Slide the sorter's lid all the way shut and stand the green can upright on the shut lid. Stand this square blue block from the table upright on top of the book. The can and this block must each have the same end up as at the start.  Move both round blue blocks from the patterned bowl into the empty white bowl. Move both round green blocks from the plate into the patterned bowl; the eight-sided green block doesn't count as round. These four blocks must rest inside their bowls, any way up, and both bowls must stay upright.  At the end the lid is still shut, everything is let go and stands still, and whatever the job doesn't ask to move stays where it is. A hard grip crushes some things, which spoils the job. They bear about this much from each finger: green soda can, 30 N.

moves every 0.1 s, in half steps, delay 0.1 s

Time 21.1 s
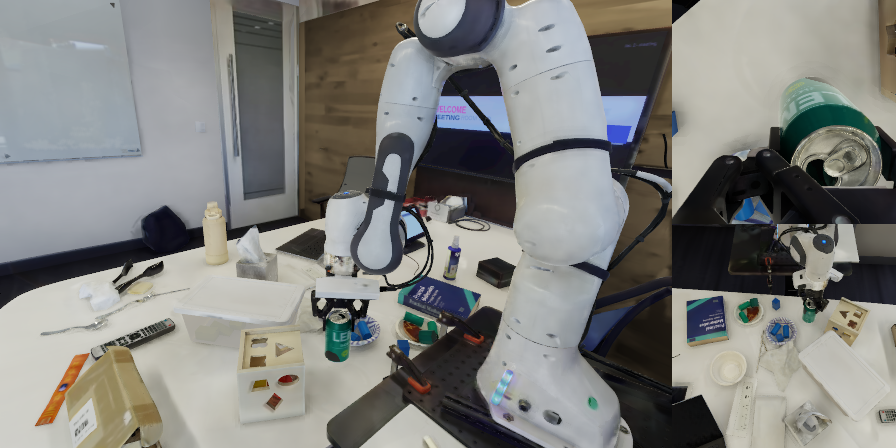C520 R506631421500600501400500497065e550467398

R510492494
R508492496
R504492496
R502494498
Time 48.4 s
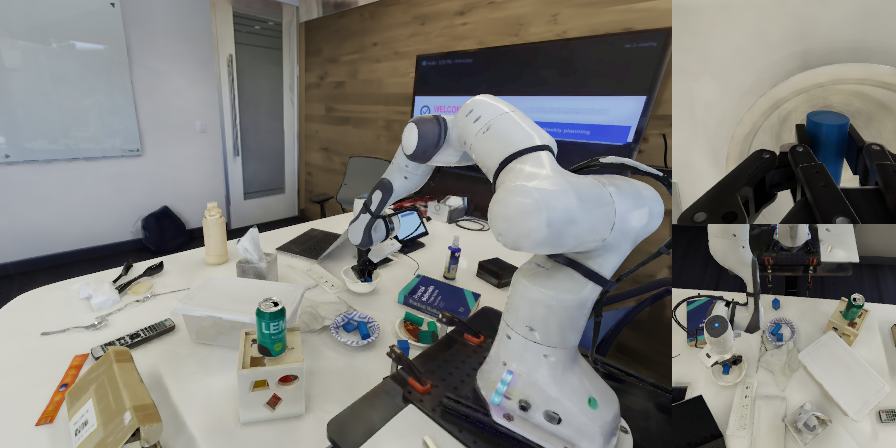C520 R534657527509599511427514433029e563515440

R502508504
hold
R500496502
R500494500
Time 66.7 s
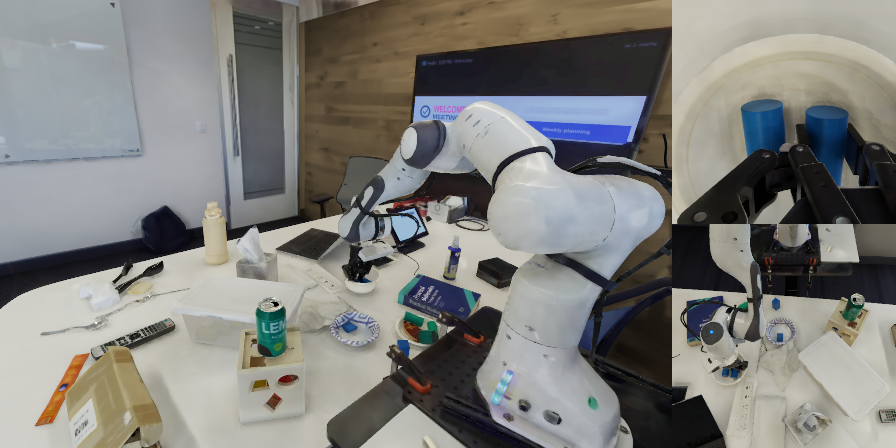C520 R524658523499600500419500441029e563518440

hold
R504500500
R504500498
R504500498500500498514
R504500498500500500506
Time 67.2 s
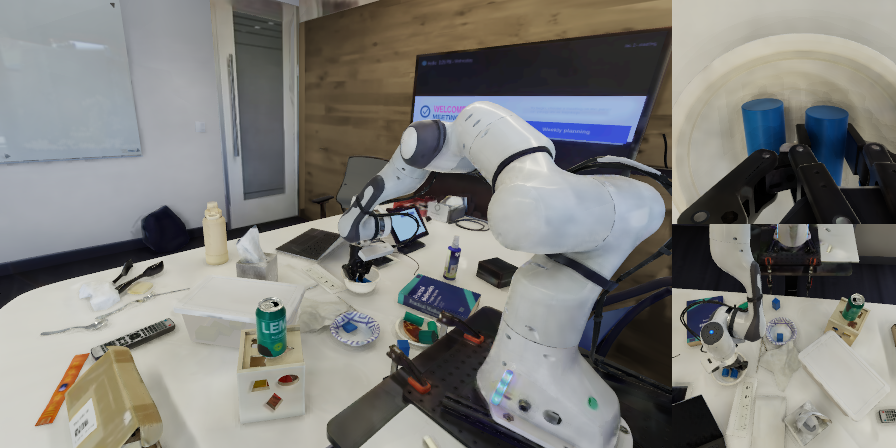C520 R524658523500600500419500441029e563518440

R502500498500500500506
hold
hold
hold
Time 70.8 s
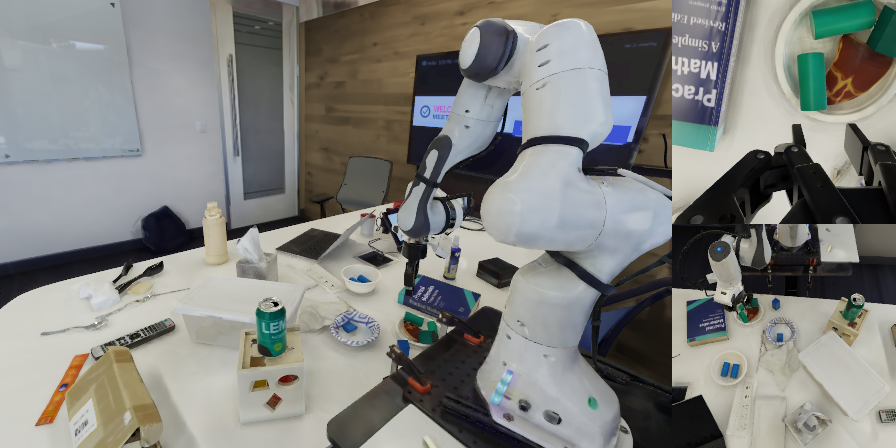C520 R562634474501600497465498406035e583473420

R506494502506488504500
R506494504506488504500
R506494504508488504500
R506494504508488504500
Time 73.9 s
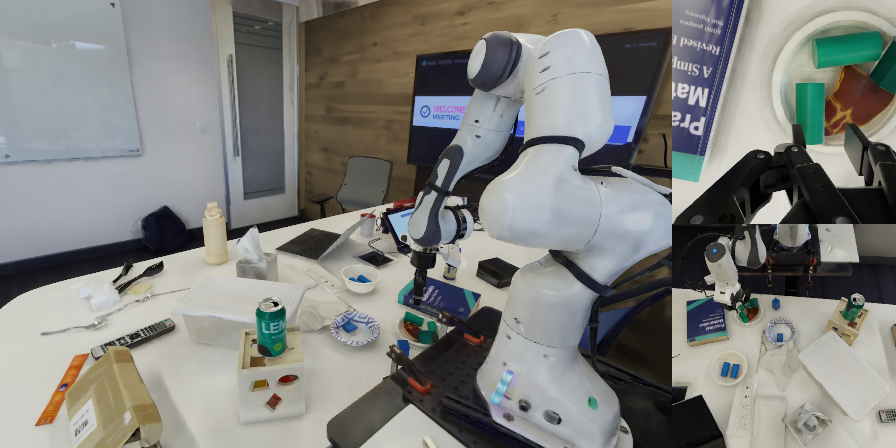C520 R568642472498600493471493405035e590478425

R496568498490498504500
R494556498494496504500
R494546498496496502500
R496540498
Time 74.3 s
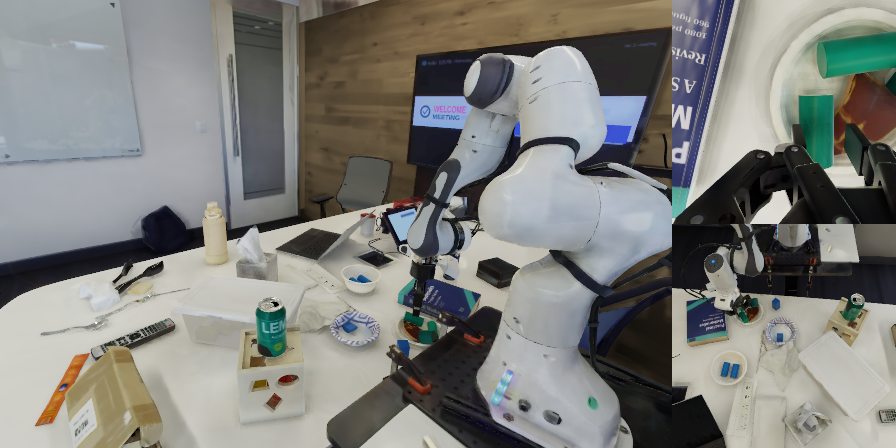C520 R568651471497599489470489405035e592486431

R498536498
R500534500
R500532502
R502532502
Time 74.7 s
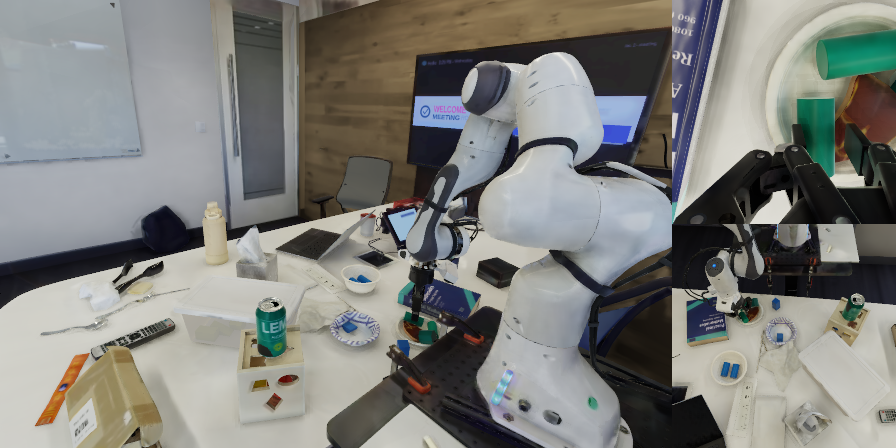C520 R567654470496599488470487405035e592489433

R502530502
R502524502
R502520502
R502516504
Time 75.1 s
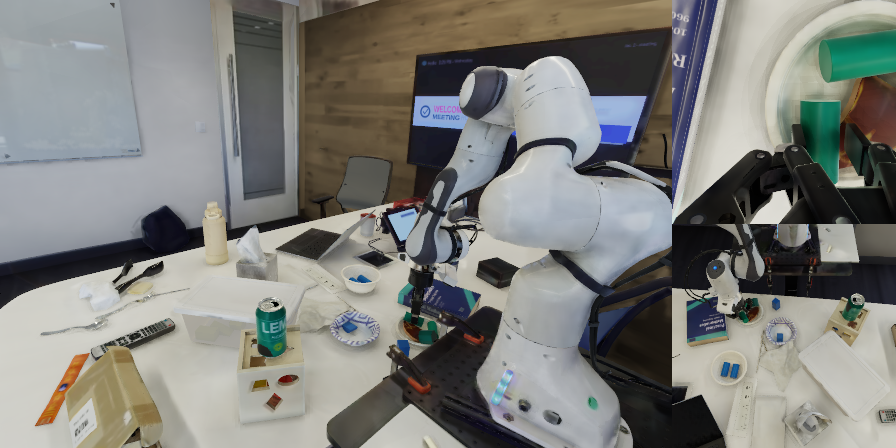C520 R567657470496599488470487405035e591491434

R502514504
R504512504
R504512502
R502510502
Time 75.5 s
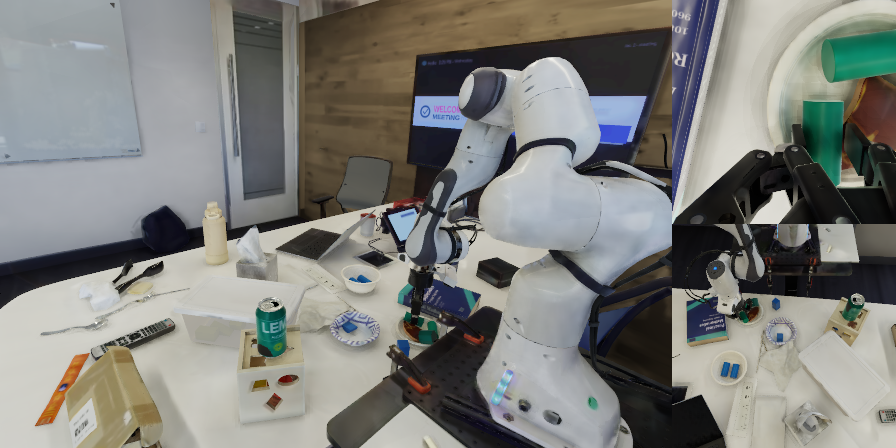C520 R567657471496599488471487405035e591491434

R500508500
R498504500
hold
hold
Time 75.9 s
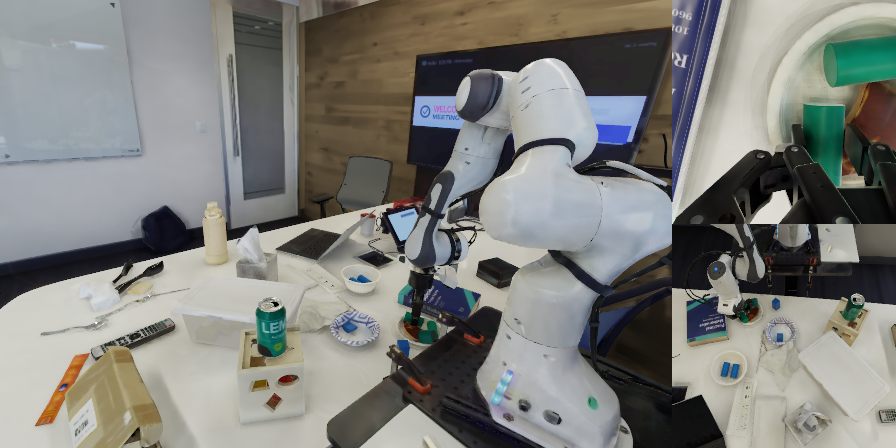C520 R568658471496599488473488405035e590492435

hold
hold
R500502500500500500465
R500502500500500500465
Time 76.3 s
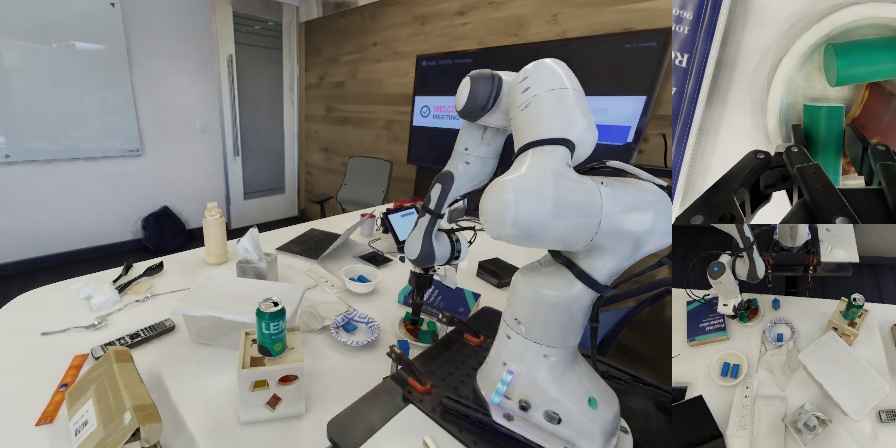C520 R568658471496599489473488405033e590492435

R500502500500500500468
R500502498498500500471
R500502498498500500471
R500502498498500500471
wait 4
R500482498
R500460498
R490438494498506498490
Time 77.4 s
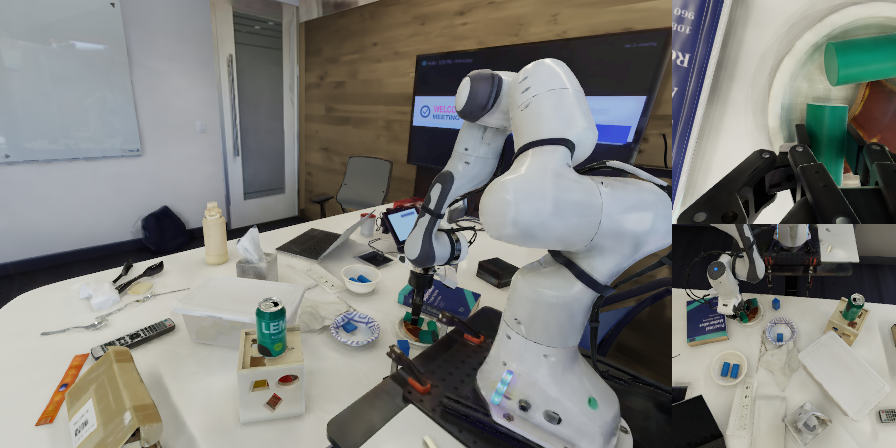C520 R568658471496599488473488405029e589491434

R479414489500512496490
R459410476500516492490
R444412460497522488490
R430426445497524484490
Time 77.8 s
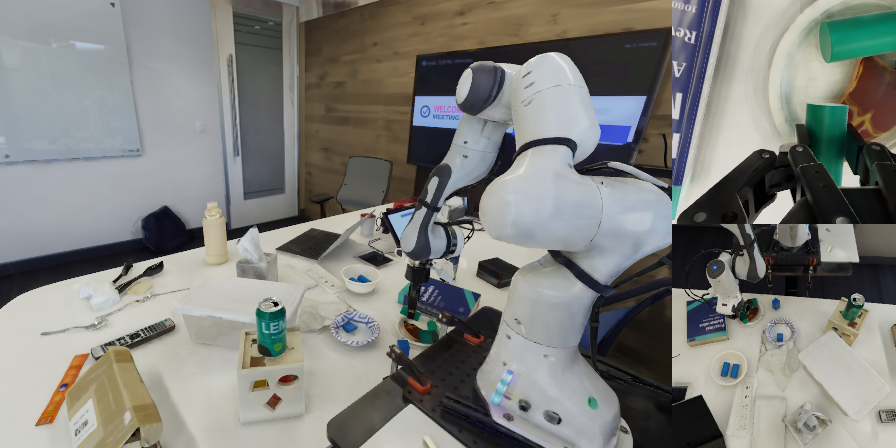C520 R564653472496599489469488406029e587488433

R421438439497526484490
R423448439497526482490
R429456443499528482490
R436460447499528482490
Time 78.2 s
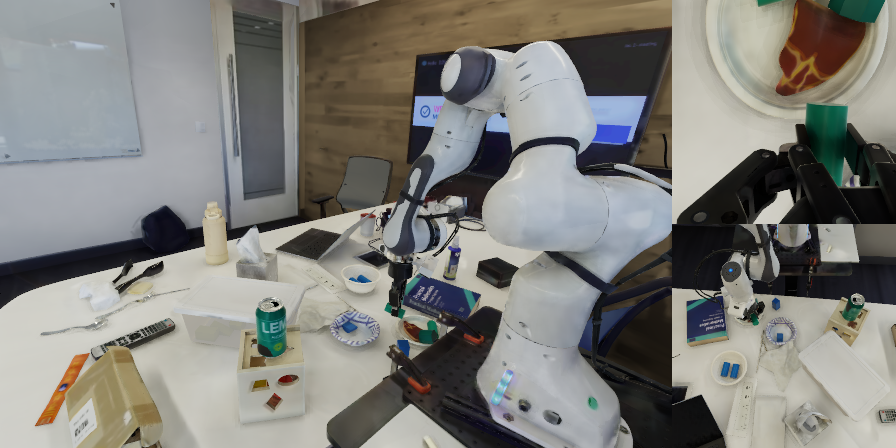C520 R549648466500599487459488410029e577483429

R438464449499528482490
R438468451499528482490
R438470453501528482490
R436476457501528482490
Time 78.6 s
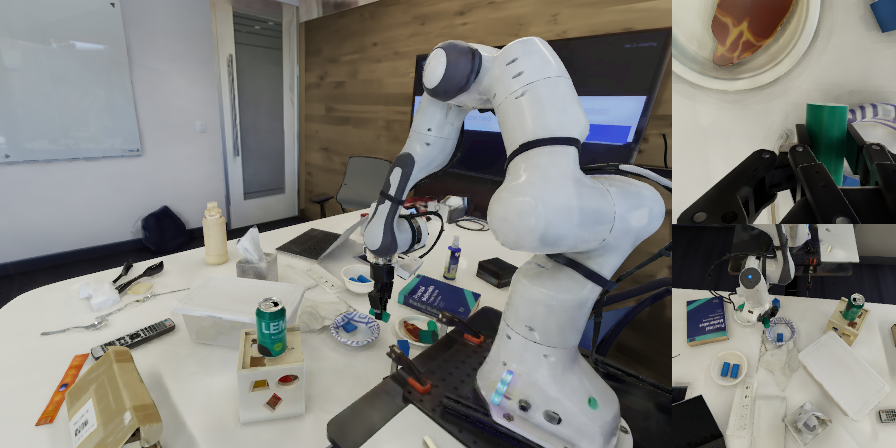C520 R537647459505599486448490415029e566482425

R434480461501528482490
R432486465501528482490
R432494467501530482490
R439510473501528484490
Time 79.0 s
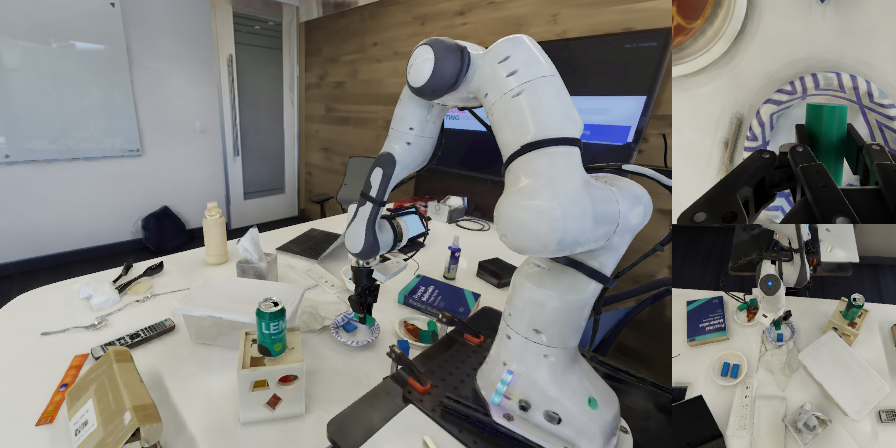C520 R525647453509598485439494421029e556483421

R451522476501526484490
R465526484499522486490
R484530493499518488490
R496526502502514490490
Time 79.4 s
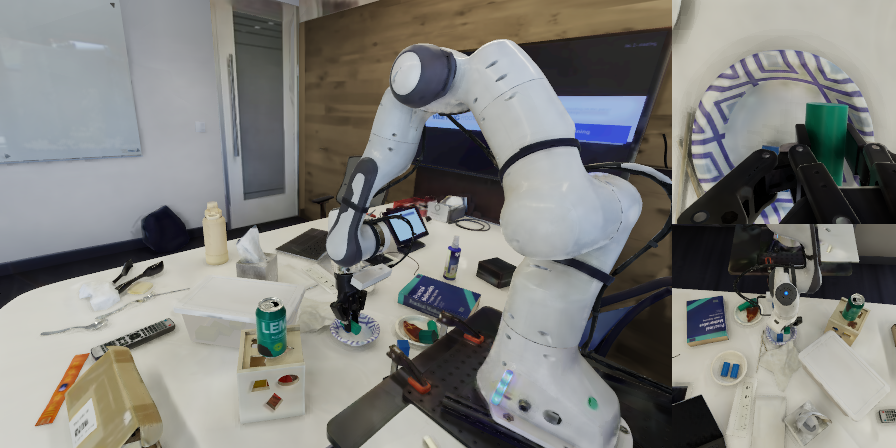C520 R516651448513598483431497427029e548486419

R506522508502512492490
R508516508502510492490
R506512506502508494490
R504504504502508494490
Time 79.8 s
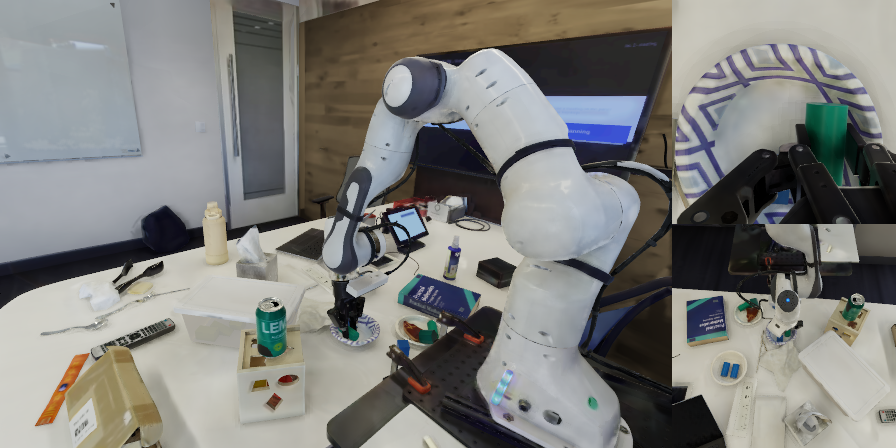C520 R515656448514597482429498430029e545491421

R504502504502506496490
R504502504504506496490
R504504504504506496490
R504502504504506496490
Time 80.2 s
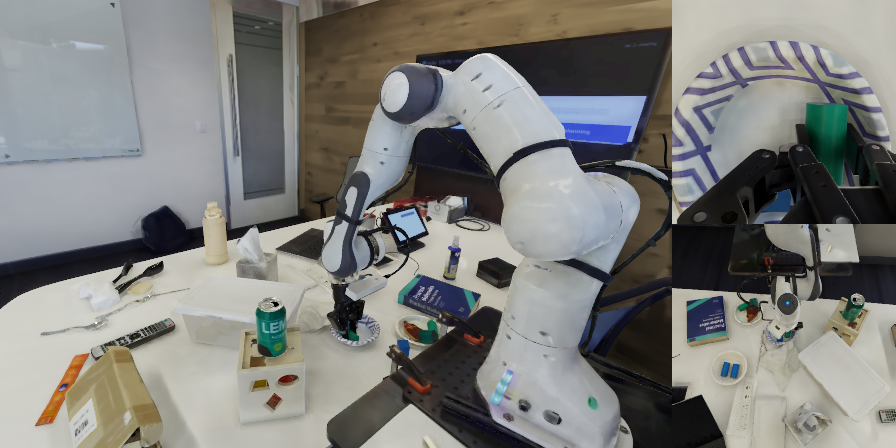C520 R515659448515597482429498430029e545493422

R502496506504506496490
R502494504504506498490
R504492502504506498490
R504492502504506498490
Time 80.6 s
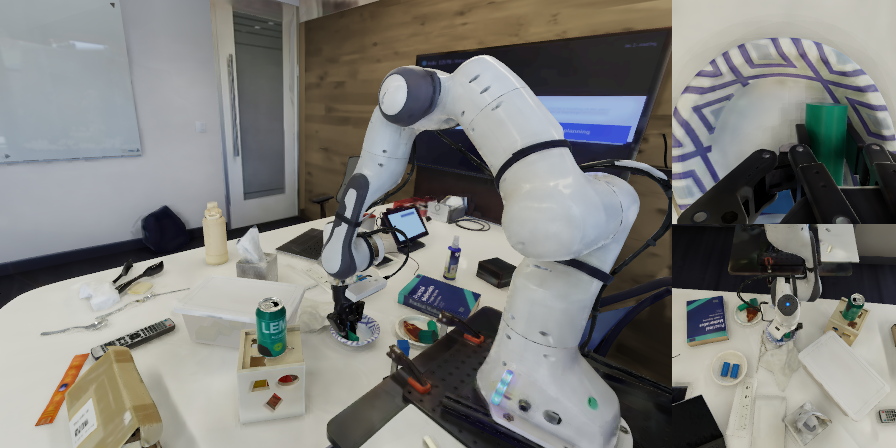C520 R515660448515597482429498430029e544494422

R504492502504506498490
R504492502504504498490
R504492502
R504492502
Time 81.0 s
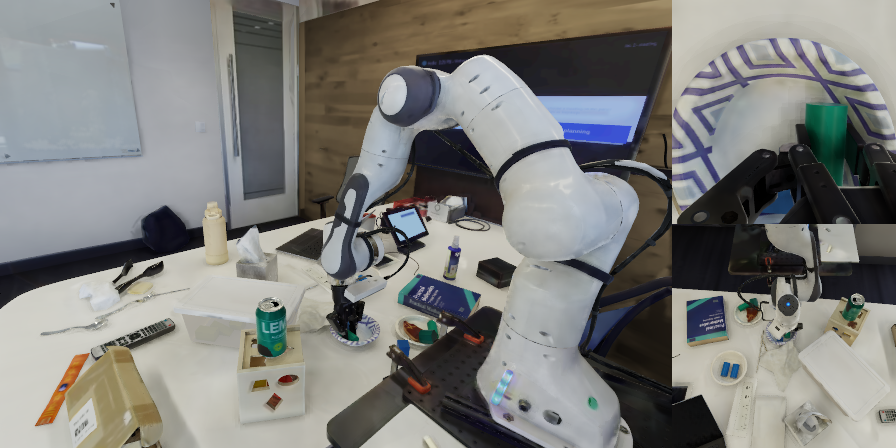C520 R515660448516597482427499432029e544494422

R504492502
R504492502
R504492500
R502492498
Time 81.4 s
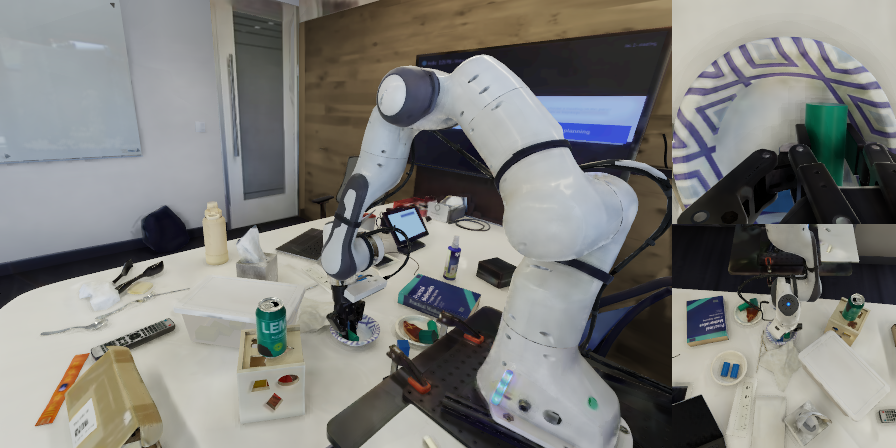C520 R516660449516597483427500432029e543494421

R502492496
R502494496
R502496496
hold
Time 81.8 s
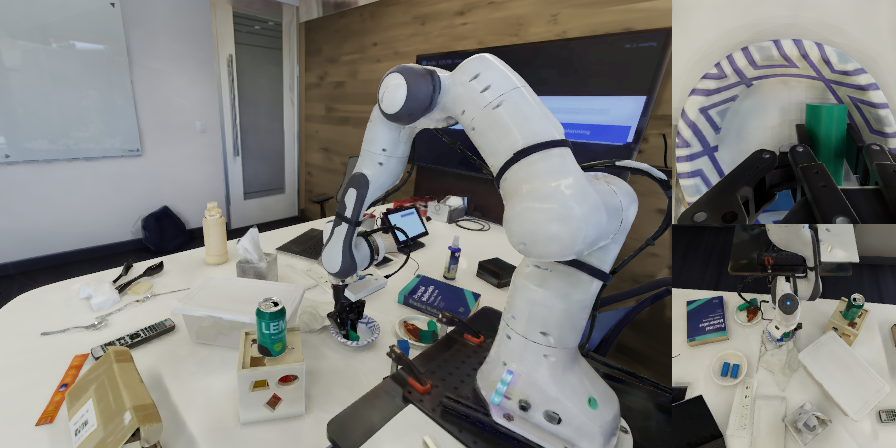C520 R516659449516597483427500432029e544493421

hold
hold
hold
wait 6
R498502500500502500514
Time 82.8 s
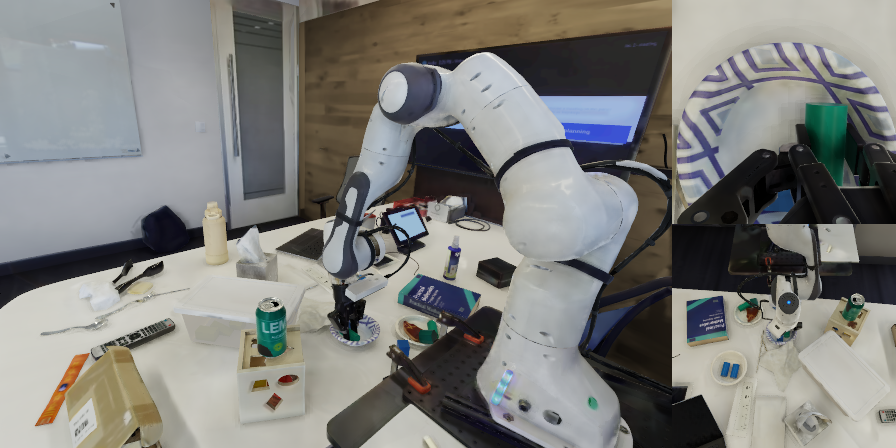C520 R516658448516597483427500431029e544493421

R498502500500502500506
R498502500500502500506
hold
hold
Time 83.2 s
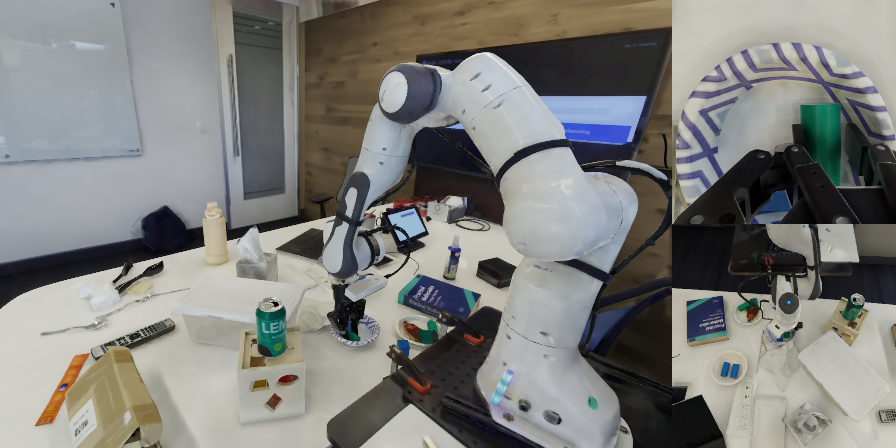C520 R516658448516597483427500432035e544492421

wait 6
R496482506
R492462508
R497436514500506500500
R505414518498512500500
R537414516498522498500
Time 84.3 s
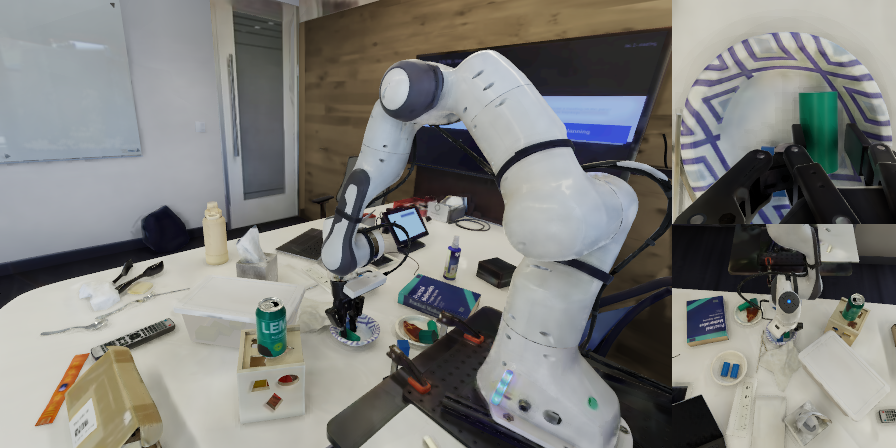C520 R514655451515598485426500433035e545490420

R565420511496530498500
R586434506496534498500
R598446502496536498500
R602456501496536498500
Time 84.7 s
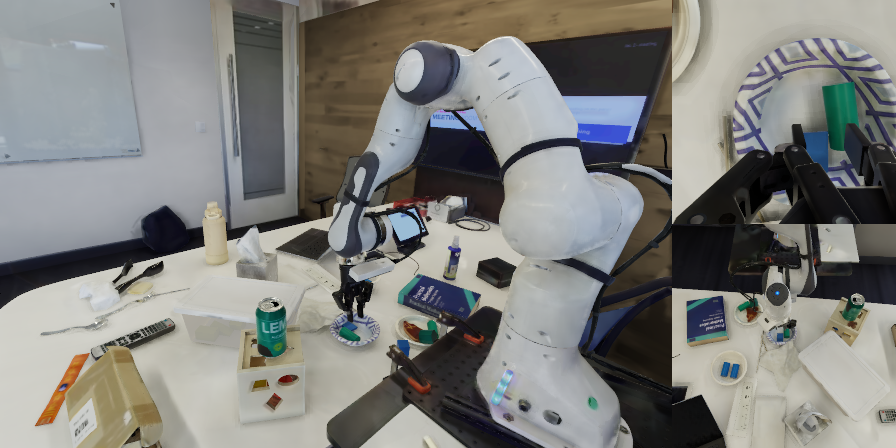C520 R521646456512598484418501443035e551483419

R602462503498538498500
R598466504498538500500
R596468506500538500500
R594470508502536502500
